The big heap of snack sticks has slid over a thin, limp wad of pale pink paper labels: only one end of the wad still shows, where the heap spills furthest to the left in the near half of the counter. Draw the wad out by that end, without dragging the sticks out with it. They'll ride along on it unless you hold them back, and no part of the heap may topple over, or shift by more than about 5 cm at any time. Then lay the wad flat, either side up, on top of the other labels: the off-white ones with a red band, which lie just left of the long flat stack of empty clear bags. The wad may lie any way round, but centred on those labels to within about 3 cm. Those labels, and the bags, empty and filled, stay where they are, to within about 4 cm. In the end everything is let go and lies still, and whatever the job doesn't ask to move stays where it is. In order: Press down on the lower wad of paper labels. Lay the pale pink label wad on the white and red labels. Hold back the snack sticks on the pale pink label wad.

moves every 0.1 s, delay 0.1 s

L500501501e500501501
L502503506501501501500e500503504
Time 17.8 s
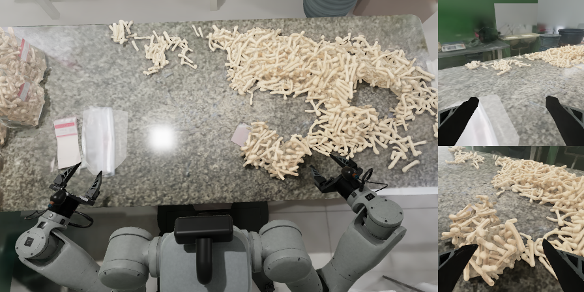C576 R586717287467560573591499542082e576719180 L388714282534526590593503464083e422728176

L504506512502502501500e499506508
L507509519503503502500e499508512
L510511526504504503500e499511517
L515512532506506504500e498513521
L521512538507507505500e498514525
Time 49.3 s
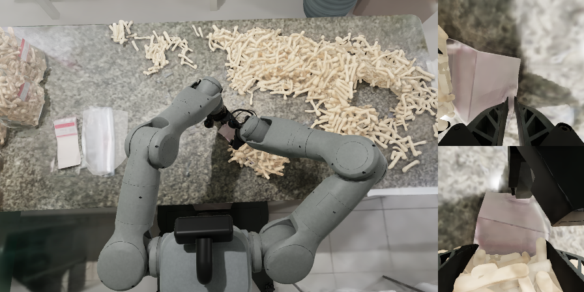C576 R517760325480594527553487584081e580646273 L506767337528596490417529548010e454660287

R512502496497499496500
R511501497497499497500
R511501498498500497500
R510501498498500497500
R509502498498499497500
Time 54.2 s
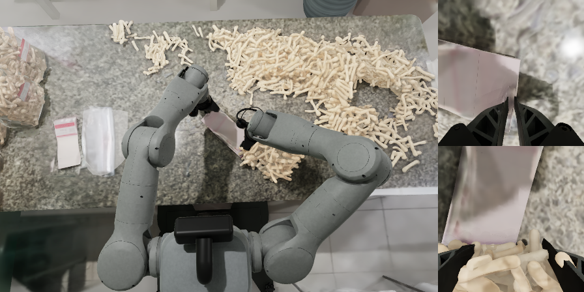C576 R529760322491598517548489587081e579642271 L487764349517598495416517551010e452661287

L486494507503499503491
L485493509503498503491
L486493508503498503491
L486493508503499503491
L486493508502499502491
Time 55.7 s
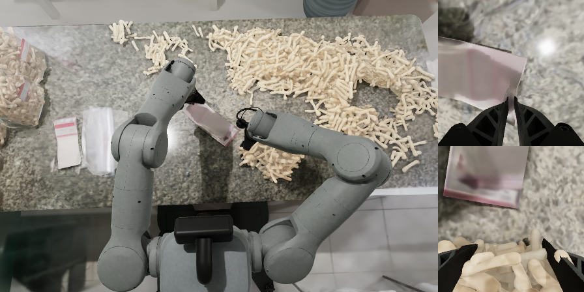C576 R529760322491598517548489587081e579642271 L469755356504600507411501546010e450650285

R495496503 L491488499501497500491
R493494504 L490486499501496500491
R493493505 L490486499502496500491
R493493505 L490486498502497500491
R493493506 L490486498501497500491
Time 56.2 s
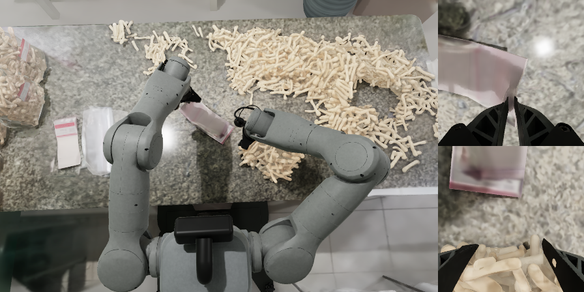C576 R527759323491598516548490587081e577641272 L465749355504600509409500541010e448644283

R493493506 L490486499501496500491e503487494
R493493506e490493503 L490487499501496499491e504487493
R495491504e492491500 L490487498502497500491
R499489503 L490487497502497500491
R500488502 L491486497501497500491
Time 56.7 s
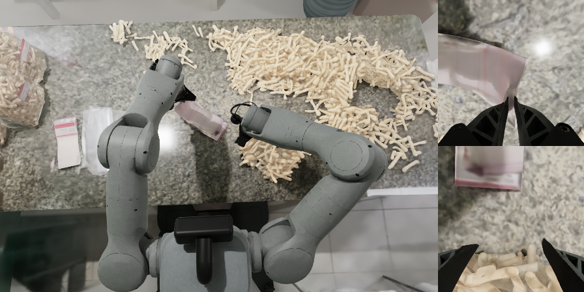C576 R524755325491598517547490587081e574638273 L460744354504599511407500536010e448638280

R499488501 L491486498501496500491
R499489501 L491486497501496500491
R498489501 L491486497501497500491
R498488502 L490486497501497500491
R498488502e494489496 L490487497501496500491
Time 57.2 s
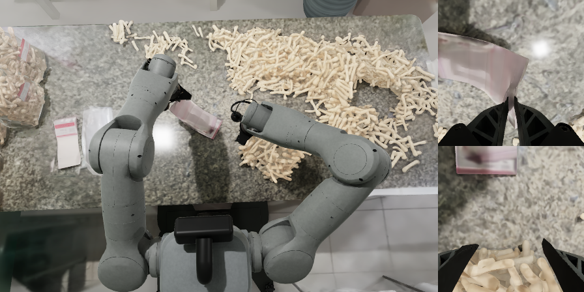C576 R524750325491598517548489587081e574636271 L456737352504599513405500530010e447632276

R498488502e493488496 L491487497502496500491
R500488501 L491486497502497500491
R500488501 L491486497501497500491
R500489501 L491486498501496500491e503490492
R499489501 L491486497501496499491e504490492
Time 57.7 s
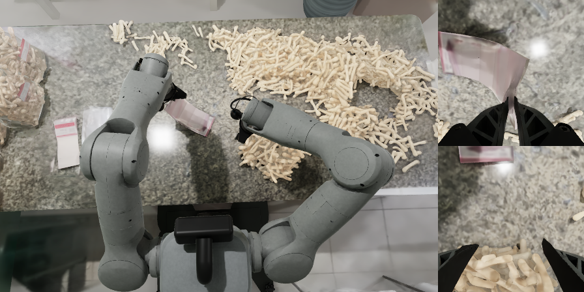C576 R523745325491598517548490587081e573631268 L452731351503599515403500524010e445627273

R499488501e494489495 L491486497501497500491
R499487501e492488495 L491486497502497500491
R501488502 L492487497501497500491
R500493501 L494491498
R500497501 L497496500
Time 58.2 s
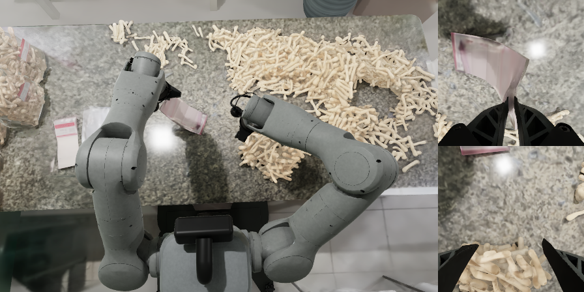C576 R523740326491598517547490587081e571628266 L448726349503599516402500520010e446623269

hold
hold
hold
L497497503502498499491e498499499
L491491511504494497491e492498498
L480481522508489494491e483497498
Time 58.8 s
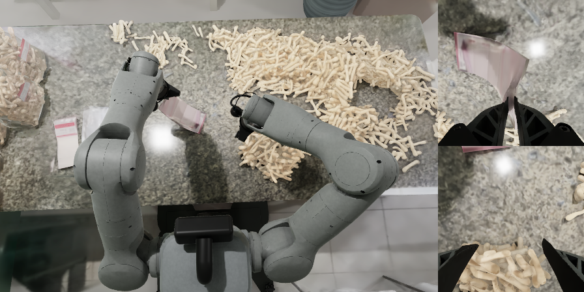C576 R523739326491598517547490587081e571627266 L447724350504598518401501517010e444622269

L468471533512483491491e475496496
L455463539515478488491e468496494
L441457541517473486491e462496492
L424453537517469485491e457498490
L411451530517466484491e454500487
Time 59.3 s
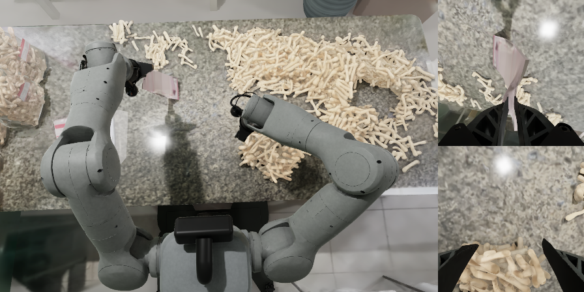C576 R523739326491598517547490587081e571627266 L426708367511590543404521482010e430620266

L399454521517464482491e452502484
L391460509516463481491e452506482
L386469496514462481491e453509480
L388477484512463480491e455511478
L394487473511465479491e458514478
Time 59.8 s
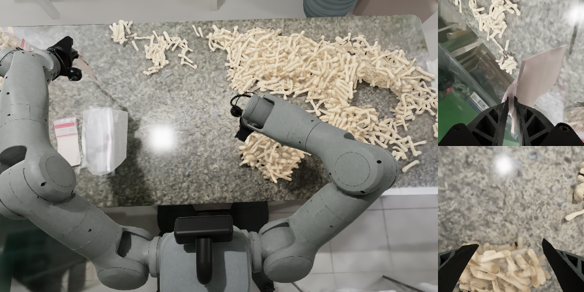C576 R523739326491598517547490587081e571627266 L374688374500572570445558440010e408623258

L403496466509468480491e463515478
L416504463507471481491e467516480
L430508465506476483491e473515482
L446510468505481485491e478514485
L461509475504486489491e485510488
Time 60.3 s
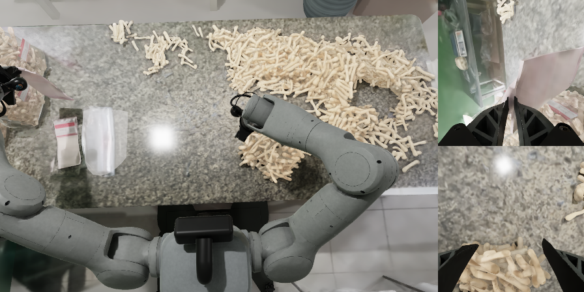C576 R523739326491598517547490587081e571627266 L332689358485565574502575434010e391630249

L478505485503492494491e491506492
L491501494501496498491e497502497
L498499499
hold
hold
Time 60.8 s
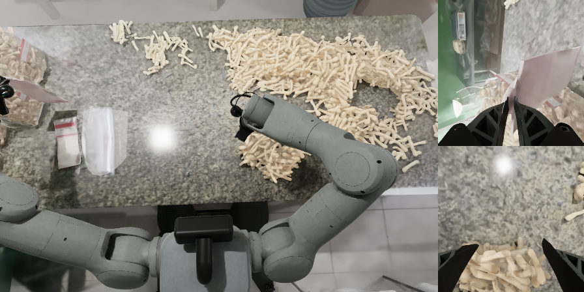C576 R523739326491598517547490587081e571627266 L323691352483564575515577437010e387632246

hold
hold
hold
hold
hold
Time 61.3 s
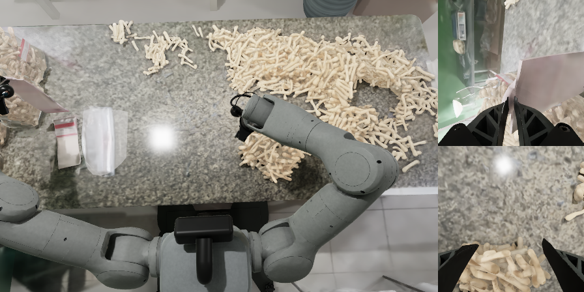C576 R523739326491598517548490587081e571627266 L323691352482564575515577437010e387632246

hold
hold
hold
hold
hold
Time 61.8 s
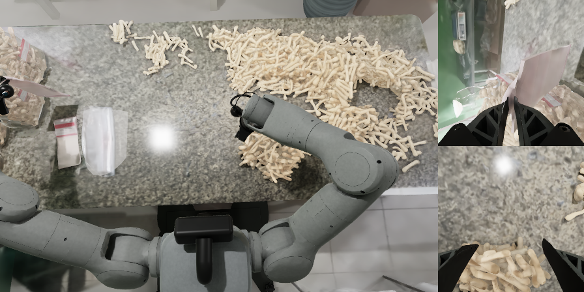C576 R523739326491598517548490587081e571627266 L323691352482564575515577437010e387632246

hold
hold
hold
hold
hold
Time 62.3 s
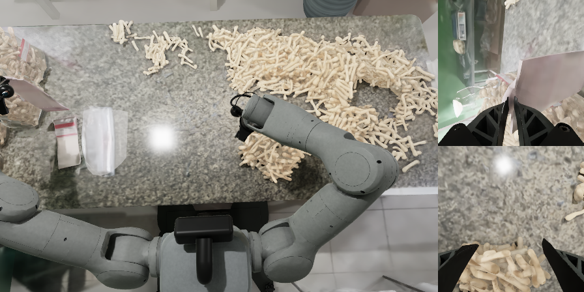C576 R523739326491598517548490587081e571627266 L323691352482564575515577437010e387632246

hold
hold
hold
hold
hold
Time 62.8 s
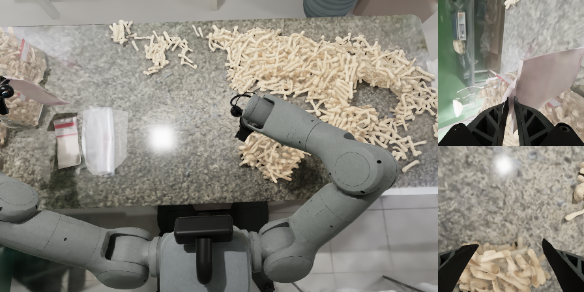C576 R523739326491598517548490587081e571627266 L323691352482564575515577437010e387632246

hold
hold
hold
hold
hold
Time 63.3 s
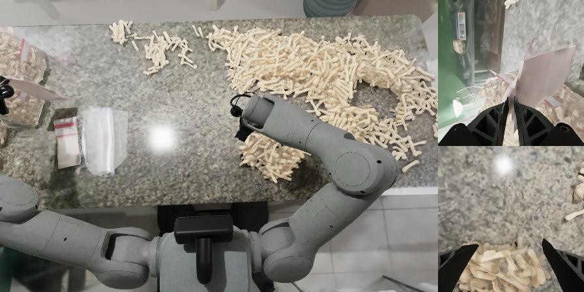C576 R523739326491598517548490587081e571627266 L323691352482564575515577437010e387632246

hold
hold
hold
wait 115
L500506500500499500491
L500512500500497500491
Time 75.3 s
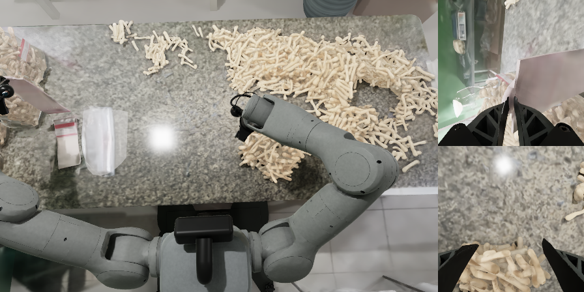C576 R523739326491598517548490587082e571627266 L323691352482564575515577438009e387632246

L501516500500497500491
L501516500499497500491
L500517499499496500491
L501516500500497500491
L502514499500498500491
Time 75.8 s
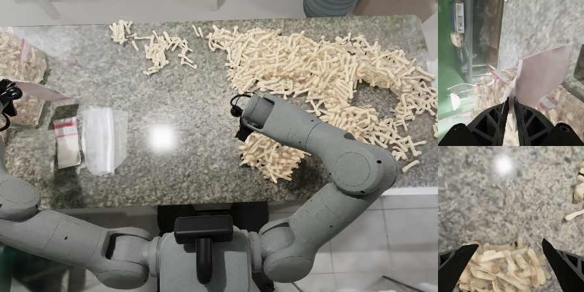C576 R523739326491598517548490587082e571627266 L323698353478564574519577439009e388632247

L501513496
L502513492499499500491
L502513490
L502511491500499500491
L501511491
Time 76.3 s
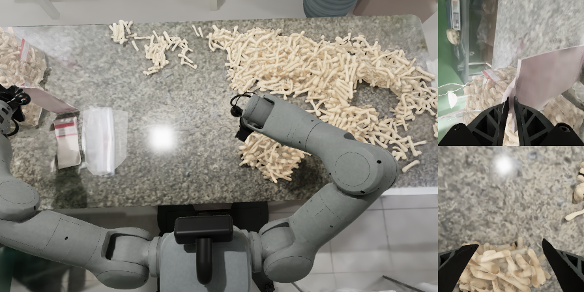C576 R523739326491598517548490587082e571627266 L325704350476564573520577439009e388632246

L502512491500499500491
L501509492
L502506490498499499491
L502506486496499499491
L503506484495500498491
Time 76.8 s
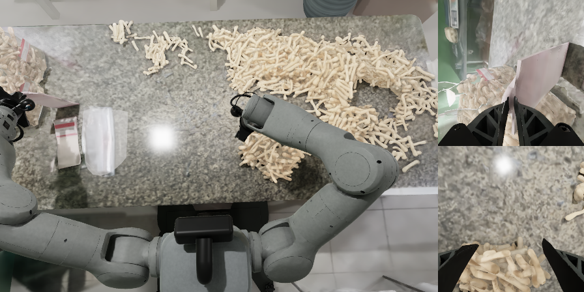C576 R523739326491598517548490587082e571627266 L326708346475565572522576439009e388630244

L503505485496500498491
L503503486497500499491
L503504485496500499491
L503503486496500499491
L504502487496501499491
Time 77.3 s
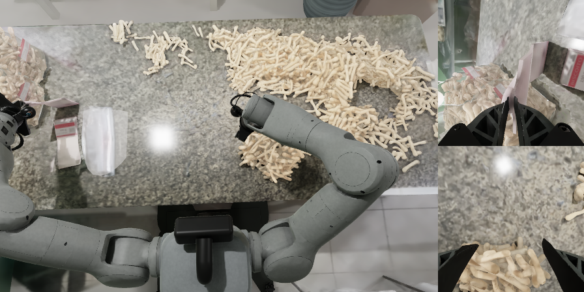C576 R523739326491598517548490587082e571627266 L327711338477571567524571433009e389628241

L504504487496501499491
L503505487496500499491
L503506486496500498491
L503506486497500498491
L503506486497500499491
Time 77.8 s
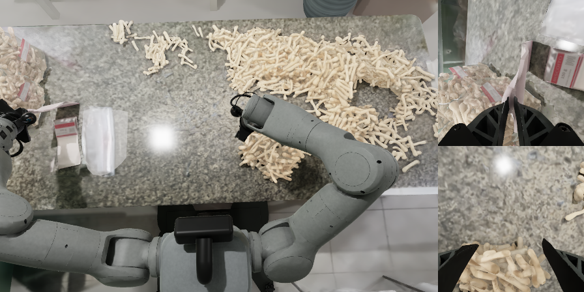C576 R523739326491598517548490587082e571627266 L329713331479576562525565429009e389626239

L504506486496500499491
L504505487496500499491
L503505488496500499491
L503507487496501499491
L503507487497501499491
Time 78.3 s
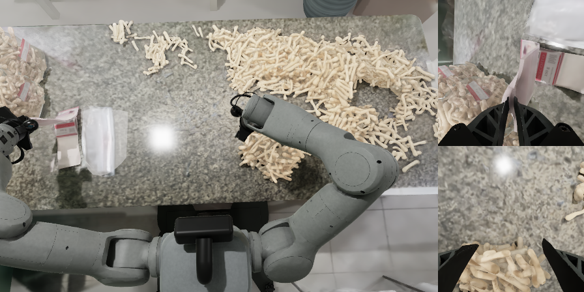C576 R523739326491598517548490587082e571627266 L330716325480580556527560424009e390624238

L503508487497500498491
L503508488496500498491
L503508488496500499491
L504508487497500499491
L503508487497500499491
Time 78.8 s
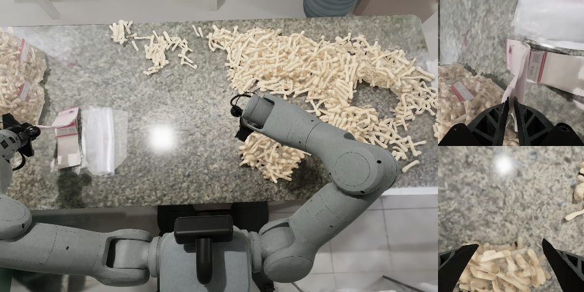C576 R523739326491598517548490587082e571627266 L332720318482584551528554421009e391623237

L503508488497500499491
L503508488496500499491
L503510488496500499491
L503510489497500499491
L503511488497501499491
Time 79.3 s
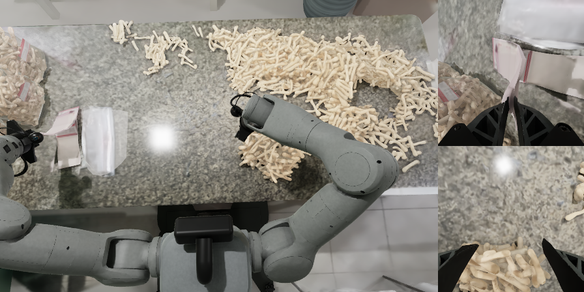C576 R523739326491598517548490587082e571627266 L333724313484587547529549418009e391623236

L502511488496501499491
L502511488496500498491
L503511487496500498491
L503511487497500499491
L503512488497500499491
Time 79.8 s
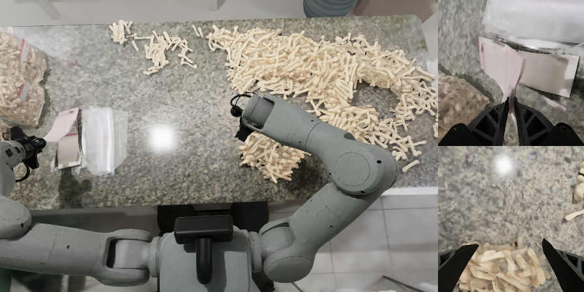C576 R523739326491598517548490587082e571627266 L334729307486590542530544415009e391623237

L502513489497500499491
L502514490497500499491
L503514489497500499491
L502514489497500499491
L502514489497500499491
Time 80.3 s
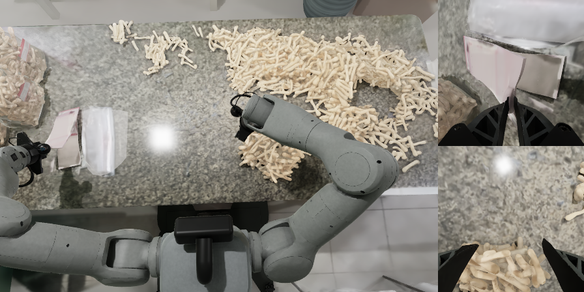C576 R523739326491598517548490587082e571627266 L336735303487592538530540413009e390624237

L502514489497500499491
L502514489497500499491
L502514490497500499491
L502515490497500499491
L501515491497500499491
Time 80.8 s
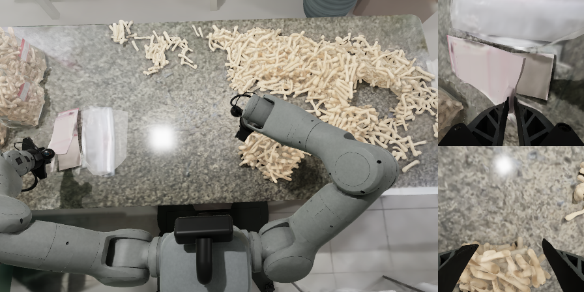C576 R523739326491598517548490587082e571627266 L337741298489593534531536412009e389626238

L502515491
L502515491497500499491
L502515491497500499491
L502515491497500499491
L502514492
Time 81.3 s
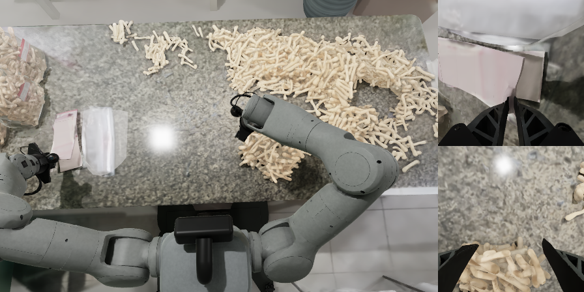C576 R523739326491598517548490587082e571627266 L337747294490595530531532410009e387628239

L501509495
L501509495498500500491
L501510495
L502511495
L502511496499500499491
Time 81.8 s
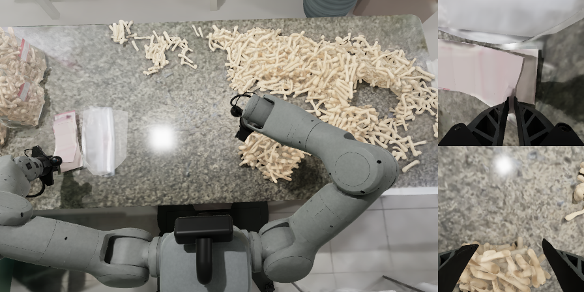C576 R523739326491598517548490587082e571627266 L338752292490595528531530410009e386630240

L502510496
L501509497
L500508497499500500491
L500507497
L500506497
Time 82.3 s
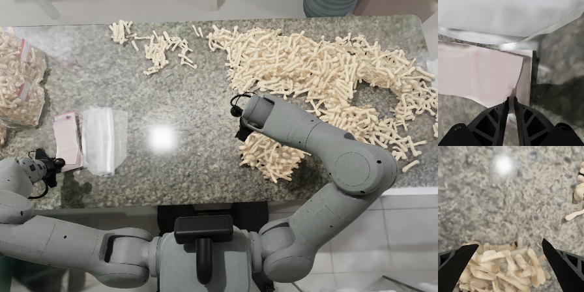C576 R523739326491598517548490587082e571627266 L338756291491596527532528410009e385632241

L500506497499500500491
L501506498
L501505498
L500505498
L500505498
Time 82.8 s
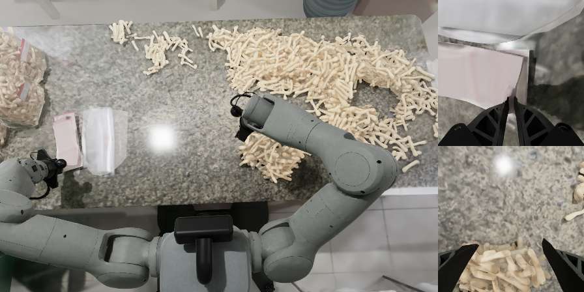C576 R523739326491598517548490587082e571627266 L338758290491596526532528409009e384634241

L500505498499500499491
L500505498
L501505498
L501505497
L501505498
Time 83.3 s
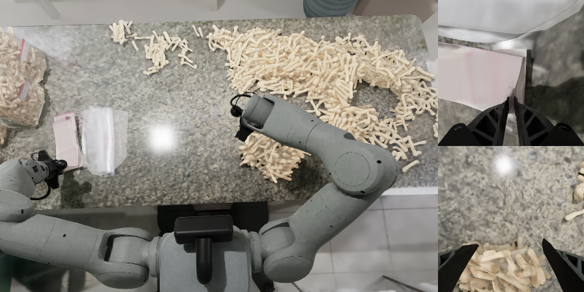C576 R523739326491598517548490587082e571627266 L338760289491596526532527409009e383635241

L501505497
L501505498499500500491
L501504498
L501502499
hold
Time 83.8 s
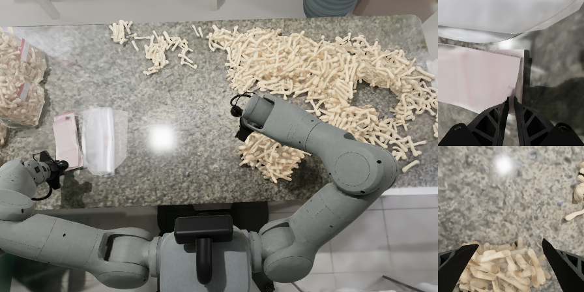C576 R523739326491598517548490587082e571627266 L339761289491596525532527409009e383636242

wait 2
L501501498
L501501496
L502500496
L502499496
L501499497
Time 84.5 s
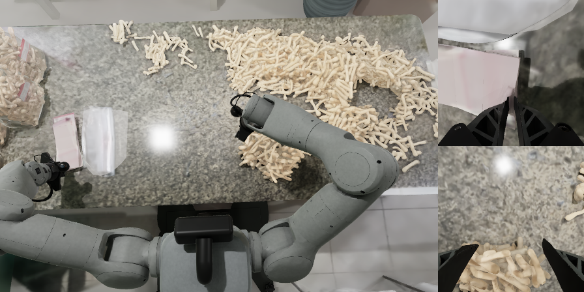C576 R523739326491598517548490587082e571627266 L339762287492597525532526409009e383635241

hold
L501499499
L501499498
L501499497
L501499497
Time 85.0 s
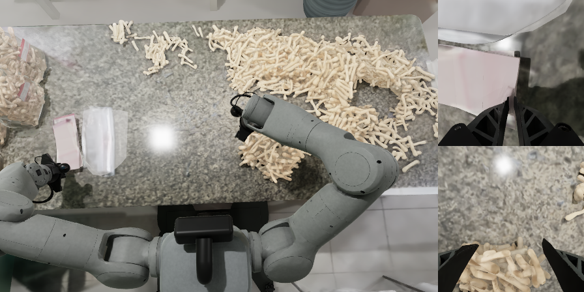C576 R523739326491598517548490587082e571627266 L340762286492597525532526409009e383635241

L502499497
L501499498
hold
hold
hold
